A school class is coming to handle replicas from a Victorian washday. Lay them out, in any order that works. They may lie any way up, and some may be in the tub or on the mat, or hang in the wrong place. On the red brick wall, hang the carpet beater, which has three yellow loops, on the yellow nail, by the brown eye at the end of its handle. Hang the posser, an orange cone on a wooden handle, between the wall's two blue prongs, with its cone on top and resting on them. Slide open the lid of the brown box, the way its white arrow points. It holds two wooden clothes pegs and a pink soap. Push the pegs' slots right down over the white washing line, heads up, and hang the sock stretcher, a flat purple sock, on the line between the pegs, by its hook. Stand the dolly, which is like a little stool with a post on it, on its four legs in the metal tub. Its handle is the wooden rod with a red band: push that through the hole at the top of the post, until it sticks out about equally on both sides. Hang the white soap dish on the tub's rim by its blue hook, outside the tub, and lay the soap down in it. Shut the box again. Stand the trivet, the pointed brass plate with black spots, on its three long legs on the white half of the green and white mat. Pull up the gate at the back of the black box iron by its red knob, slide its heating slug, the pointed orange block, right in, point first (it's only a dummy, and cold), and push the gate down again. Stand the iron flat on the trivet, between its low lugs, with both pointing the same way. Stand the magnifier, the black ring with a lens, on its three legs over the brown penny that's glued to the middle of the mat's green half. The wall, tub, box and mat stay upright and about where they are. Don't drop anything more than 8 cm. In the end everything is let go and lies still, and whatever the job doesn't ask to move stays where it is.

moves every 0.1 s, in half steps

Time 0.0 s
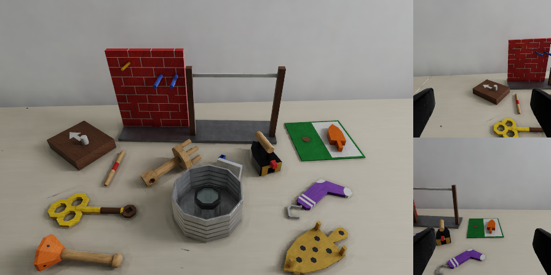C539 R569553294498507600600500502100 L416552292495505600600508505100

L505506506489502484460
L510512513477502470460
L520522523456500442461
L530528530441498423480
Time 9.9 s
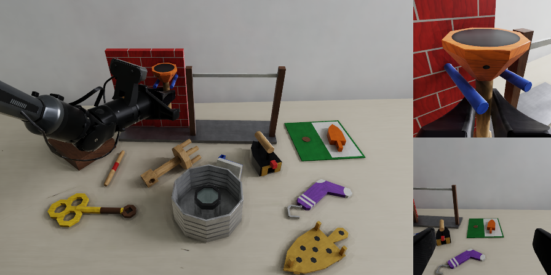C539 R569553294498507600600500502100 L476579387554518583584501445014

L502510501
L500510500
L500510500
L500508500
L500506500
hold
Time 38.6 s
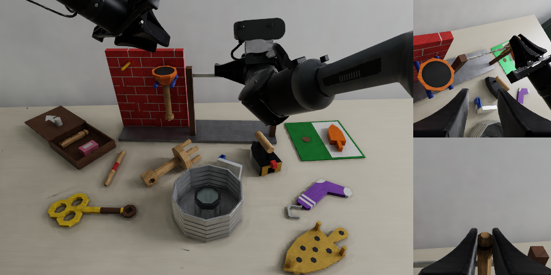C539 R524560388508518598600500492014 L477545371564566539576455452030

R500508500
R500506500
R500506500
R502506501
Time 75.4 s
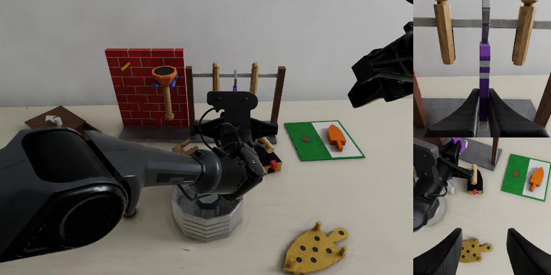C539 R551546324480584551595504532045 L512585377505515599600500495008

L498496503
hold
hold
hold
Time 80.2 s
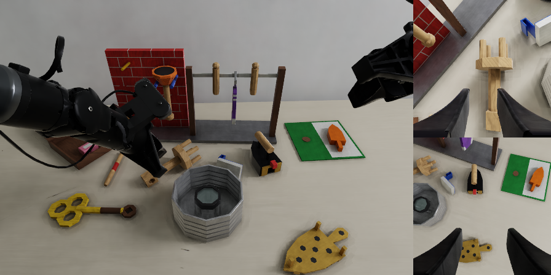C539 R551546324480584551595504532045 L470592350529580553555531423028

L406546392437570580500
L407524400440570583500
L418506416448562579500
L428500426455556573500
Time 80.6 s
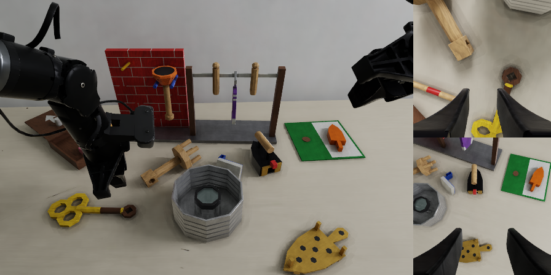C539 R551546324480584551595504532045 L456595335502598518512517402028

L453512447466538555500
L471526466475526536500
L486524482486514519500
L494516491491508508500
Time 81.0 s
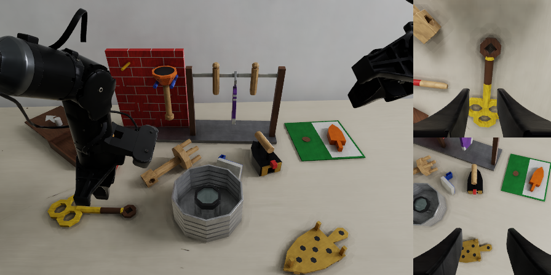C539 R551546324480584551595504532045 L451597330486599507497507400028

L499508494495506504500
L502506494495506504500
L501506496495504504500
L501506496495504504500
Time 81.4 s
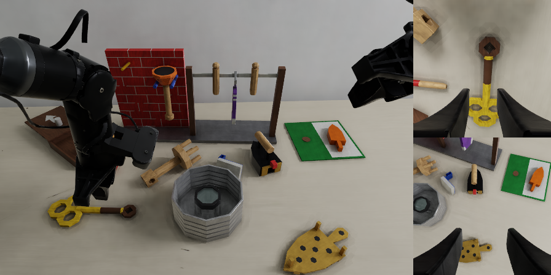C539 R551546324480584551595503532045 L451597330486599507496506400028

L501506496
L502504497
hold
hold
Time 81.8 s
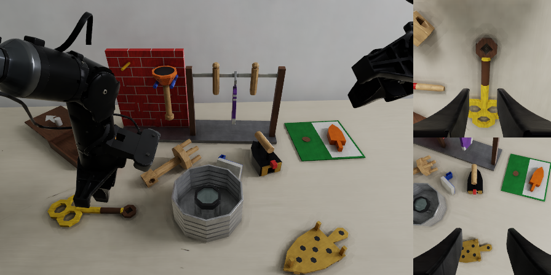C539 R551546324480584551595503532045 L451598329485599505495505400028

hold
hold
L497518500
L493536502498500503500
L489556502496498502500
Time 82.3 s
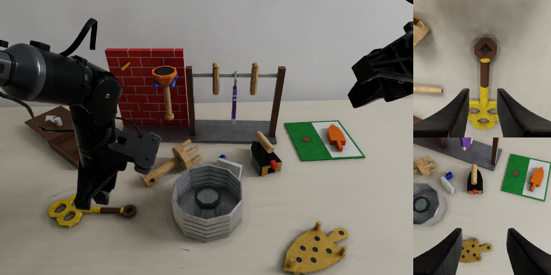C539 R551546324480584551595503532045 L450600329483599504494503400028

L487568500494498501500
L487562500496498502500
L486552502
L489532502
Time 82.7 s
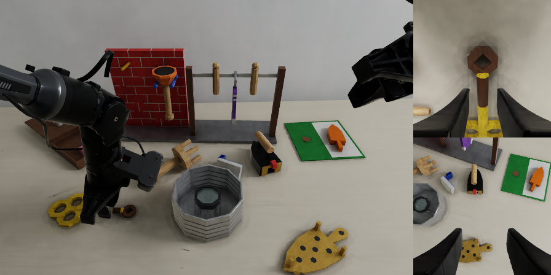C539 R551546324480584551595503532045 L450609329482598501493500400028

L492516501
L493506502
L493504502
L492504501
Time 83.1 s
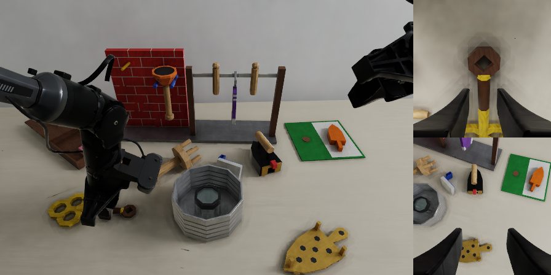C539 R551546324480584551595503532045 L449611329482598501493500400028

L494504501
hold
hold
hold
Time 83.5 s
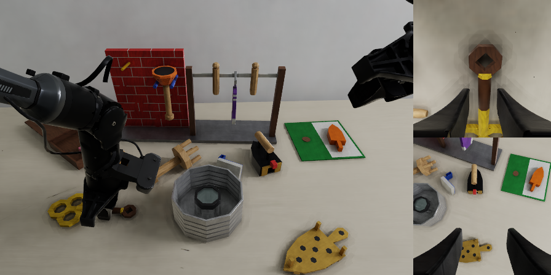C539 R551546324480584551595503532045 L449611329482598502494501400028

L498500499498500499471
L498500499498500499471
L501500498498500499486
L501500498498500499489
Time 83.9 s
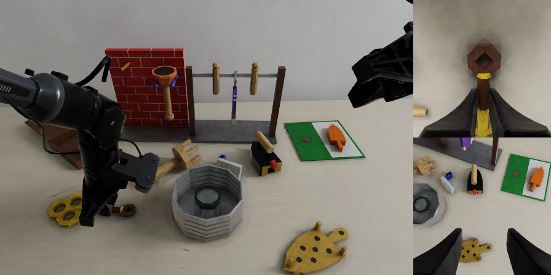C539 R551546324480584551595503532045 L448611329482598501495501400011

L501500498500502500489
L503500500500502500489
L504472498502498497490
L502442497505498496490
L512418517526476475490
L521404536547454455490
L529406564560436437490
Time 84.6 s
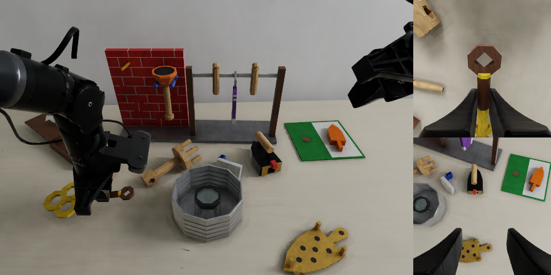C539 R551546324480584551595503532045 L450600332495599514510515402012

L537408590569426429490
L536406612571424423490
L532400624570422420490
L522398634570424417490
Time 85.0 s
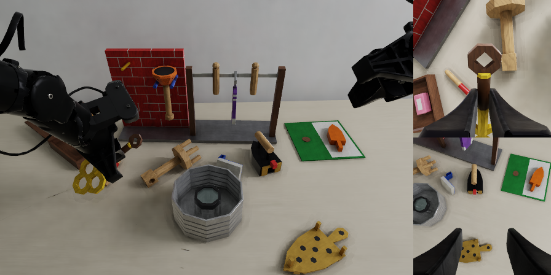C539 R551546324480584551595503532045 L454590346516586548552534421012

L512396637571424416490
L499404632574428415490
L486420622574428415490
L479444594568436423490
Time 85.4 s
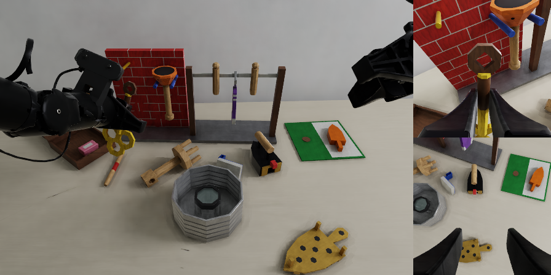C539 R551546324480584551595503532045 L455576370518546587593521470012

L474458571563444433490
L485472554547464455490
L494480548532478471490
L502478534519490484490
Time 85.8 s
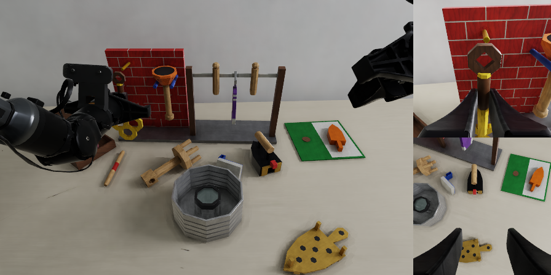C539 R551546324480584551595503532045 L451576379505523597600504494012

L507474520513496492490
L508476509509498494490
L510478507508500496490
L511478506508500496490
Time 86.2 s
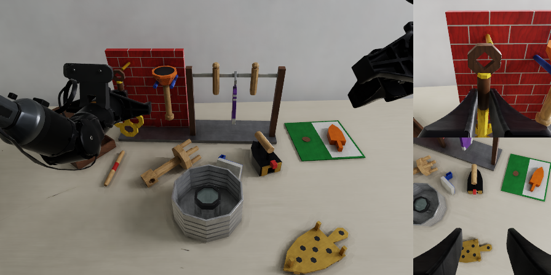C539 R551546324480584551595503532045 L451575380504521598600502495012

L509480504508500496490
L508482503505500496490
L503490502
L502494501
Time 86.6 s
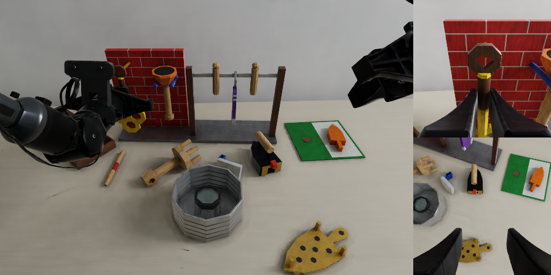C539 R551546324480584551595503532045 L452573381505518598600502495012

hold
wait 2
L501498506
L503500512
L504502515498500499490
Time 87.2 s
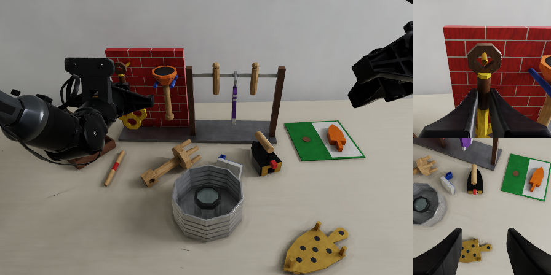C539 R551546324480584551595503532045 L452571382505517599600500495012

L502510511
L501516506
L498516503
L499516502
L499516502
L499516502
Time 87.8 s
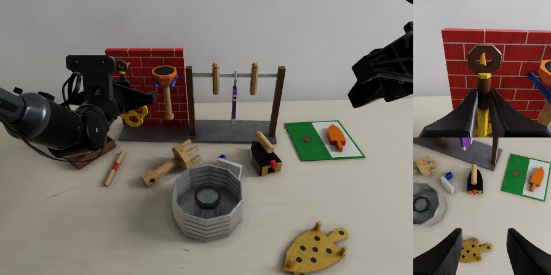C539 R551546324480584551595503532045 L453571383505516599600500495012

L499516502
L497514500
L498508499
hold
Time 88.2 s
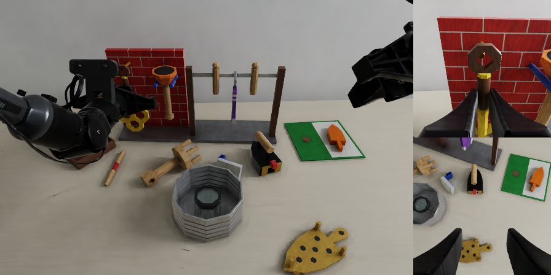C539 R551546324480584551595503532045 L453574383505520598600500495012

L498492499
L500494500
L500494500
L498494499
L498494499
L498494499
L500494500
L500496500
hold
L496496502
L495498504
L496498502
L496498502
L498498503
L498498503
L498498503
hold
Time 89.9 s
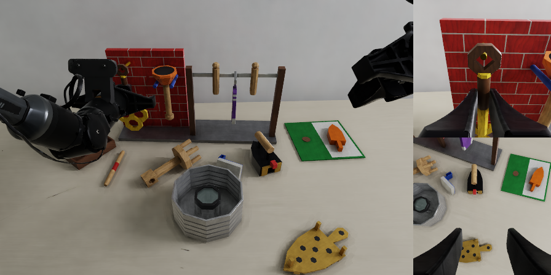C539 R551546324480584551595503532045 L453573383505519598600500495012

hold
hold
hold
hold
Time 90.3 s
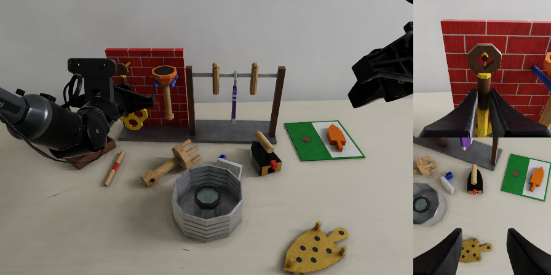C539 R551546324480584551595503532045 L452573384504519598600500495012

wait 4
L499502502
L499502504
L501502506
L500502507
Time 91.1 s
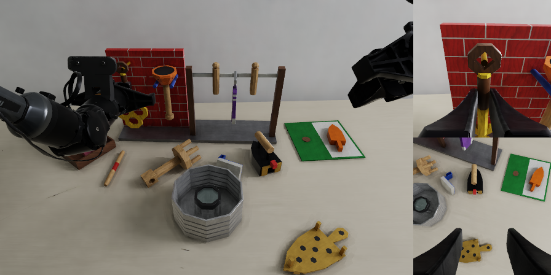C539 R551546324480584551595503532045 L452572384505518598600500495012

L500506507
L501506508
L500506507
L499506504
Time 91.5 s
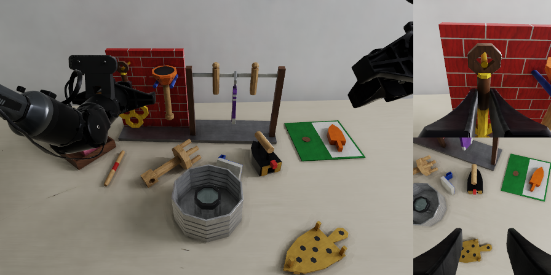C539 R551546324480584551595503532045 L453573385505519598600500495012

L500504503
L499504502
L499504502
L499504502
L500504500
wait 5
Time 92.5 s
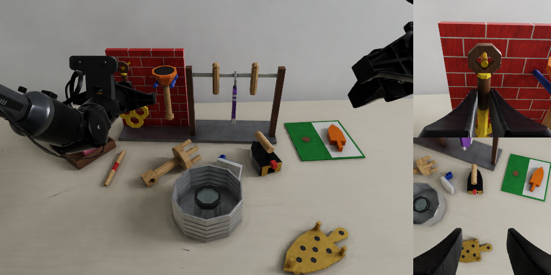C539 R551546324480584551595503532045 L453573386505519598600500495012

L501502508
L501504516
L501504518
L501504518
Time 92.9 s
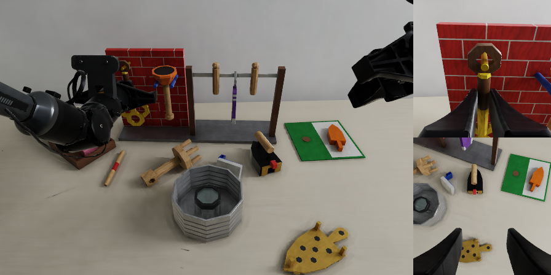C539 R551546324480584551595503532045 L453573388505518598600499495012

L500506517
L501510516
L501512516
L502510511
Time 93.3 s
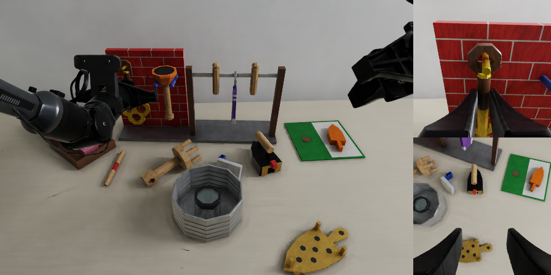C539 R551546324480584551595503532045 L453574390504518598600499496012

L502508507
L502504501
hold
hold
hold
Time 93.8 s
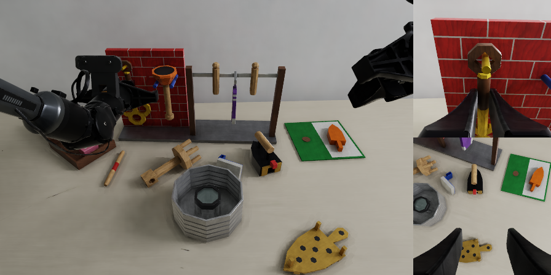C539 R551546324480584551595503532045 L453575391504518598600500496012

hold
hold
hold
hold
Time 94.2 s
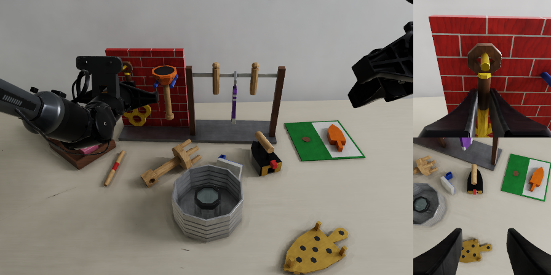C539 R551546324480584551595503532045 L453575391505519598600500495012

hold
R500500500500500500494 L499498502500502500514
R500500500500500500494 L500498500500502500513
L500498500500500500510
hold
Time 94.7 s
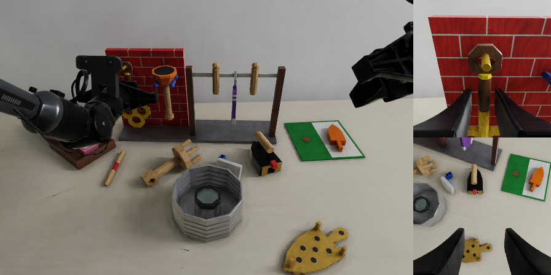C539 R551546324480584551595503532040 L453575391505519598600501494024

hold
hold
R490520520496500499500 L503496490
R483538540494500498500 L500496480
R465576569488500496500 L498496469
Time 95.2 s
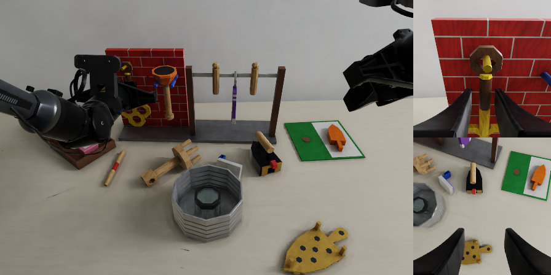C539 R550550328481585548595504531040 L452575390505519598600501495024

R451602588488498493500 L499496462
R439626591488498493500 L501494456
R432640587488498493500 L502492451
R436636572489496494500 L501492456
